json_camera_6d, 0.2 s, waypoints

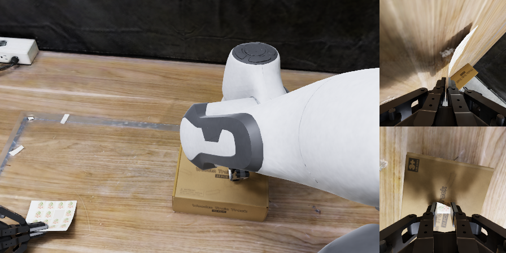R 98 93 839, 0 63 78, 6 78 -63, 21. L -317 215 803, 82 -6 57, -3 -100 -5, 2. Camera 804, 1 -63 -77
{"right": {"position": [0.098, 0.093, 0.839], "rotation": [0.998, -0.045, 0.038, 0.059, 0.776, -0.628], "gripper": 0.021}, "left": {"position": [-0.317, 0.215, 0.803], "rotation": [-0.577, -0.026, 0.817, -0.032, -0.998, -0.054], "gripper": 0.002}}

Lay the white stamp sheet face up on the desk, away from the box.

{"right": {"position": [0.097, 0.095, 0.842], "rotation": [0.999, -0.028, 0.042, 0.049, 0.775, -0.631], "gripper": 0.001}, "left": {"position": [-0.315, 0.218, 0.806], "rotation": [-0.567, -0.005, 0.824, -0.043, -0.998, -0.036], "gripper": 0.000}}
